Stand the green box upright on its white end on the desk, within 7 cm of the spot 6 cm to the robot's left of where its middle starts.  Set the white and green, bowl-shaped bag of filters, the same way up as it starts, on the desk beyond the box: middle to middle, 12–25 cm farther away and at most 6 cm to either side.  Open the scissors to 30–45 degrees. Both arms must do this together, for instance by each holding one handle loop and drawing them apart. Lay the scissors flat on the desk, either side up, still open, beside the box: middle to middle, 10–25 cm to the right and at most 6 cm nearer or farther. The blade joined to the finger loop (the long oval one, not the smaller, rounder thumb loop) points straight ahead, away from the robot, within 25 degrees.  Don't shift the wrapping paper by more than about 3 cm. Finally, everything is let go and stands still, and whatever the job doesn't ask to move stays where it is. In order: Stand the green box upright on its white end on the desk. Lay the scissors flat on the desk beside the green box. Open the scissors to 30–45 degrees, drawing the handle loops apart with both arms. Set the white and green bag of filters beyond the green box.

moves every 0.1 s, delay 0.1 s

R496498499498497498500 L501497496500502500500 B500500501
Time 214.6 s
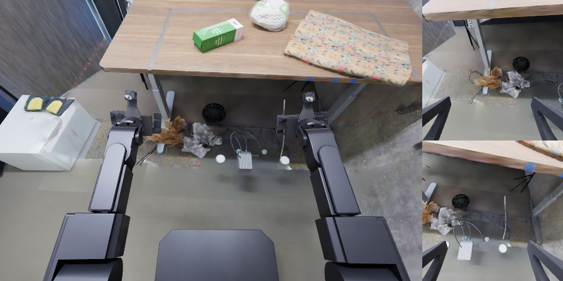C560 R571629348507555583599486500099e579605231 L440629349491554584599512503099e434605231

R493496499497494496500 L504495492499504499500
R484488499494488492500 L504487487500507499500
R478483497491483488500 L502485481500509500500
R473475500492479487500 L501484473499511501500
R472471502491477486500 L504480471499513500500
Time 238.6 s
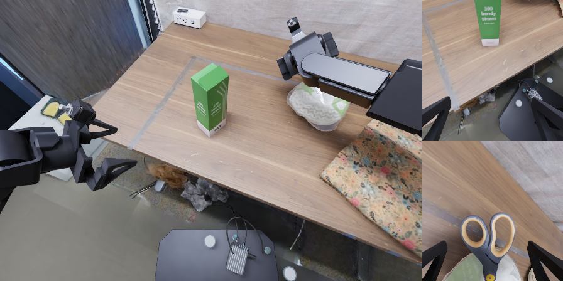C560 R576596384544564563581441504099e604547300 L454589303561565546561500420099e388573214

hold
R504507509502497501500
R507514517504494503500
R514522512501499503500
R517524505
R508519500497502501500
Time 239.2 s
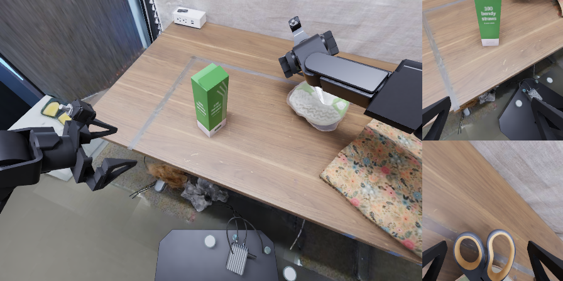C560 R579599391540560569581441505099e604548300 L454589303561565546561500420099e388573214

R503510497
R499504498499500502460
R499504498499500502460
R500504497499500502460
R500504497499501502460
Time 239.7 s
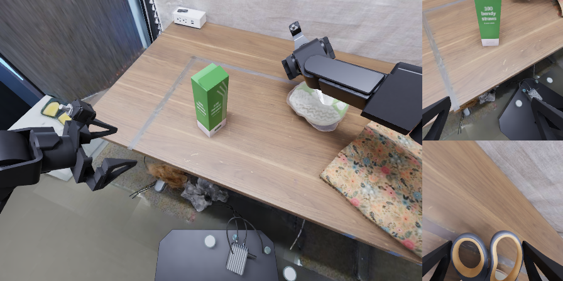C560 R580601391540561568581441506085e603549300 L454589303561565546561500420099e388573214

R500504497500500501460
R501504498500500501460
R501489499
R499473501
R499457505
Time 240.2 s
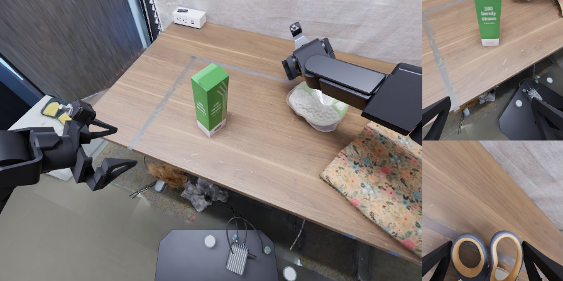C560 R580602389540564566581442506085e604549300 L454589303561565546561500420099e388573214

R499446510503499500490
R499461509503499500490
R499482505503499500490
R500495501e501503498
R500497500
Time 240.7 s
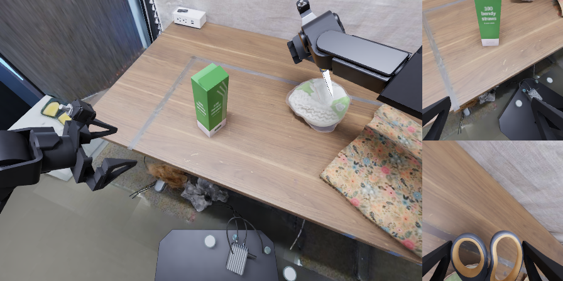C560 R579588392540563567582443506085e606542301 L454589303561565546561500420099e388573214

R500497501
R499495502
R499496501
R499497500
R500498501
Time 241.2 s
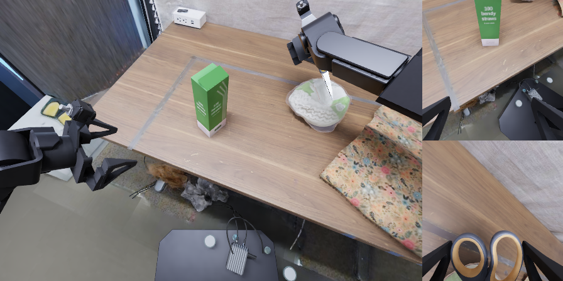C560 R579588391539563567582443506085e607543300 L454589303561565546561500420099e388573214

R501498501
R502499500
R502499501
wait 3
R499500496499496500490 L503501499
R497500492498493500490 L506502499500500501500
R492499481496485502490 L514504497500502502500
R486500473493477503490 L524507495499504502500
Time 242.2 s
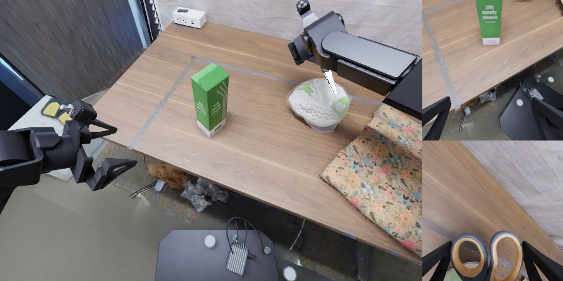C560 R578587390534564569580442514085e610542298 L454589302559566546561501421099e389574215

R484498465493473503490 L531507495499504501500
R482498463493471503490 L532504497500504501500
R481498462492470503490 L533505495499504501500
R481498463492471503490 L532505496500504502500
R484497465493472503490e519487481 L533505496500505502500
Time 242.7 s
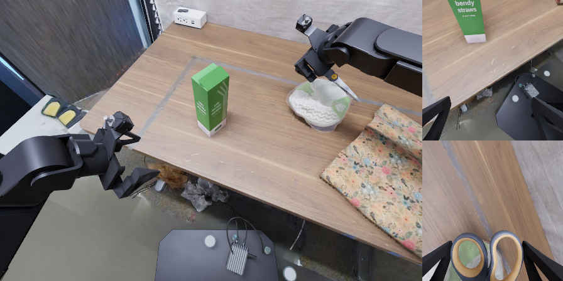C560 R570588373495575566564451560085e625536286 L466595300557571540557501418099e394581219

R484496466493472503490e515488485 L533505495499505501500
R484499466492472503490 L532505496500504501500
R485501467492472503490 L532505496500504501500
R486503469492473503490 L533504496499505501500e516512519
R489509469492474502490 L532504497499504502500e514510522
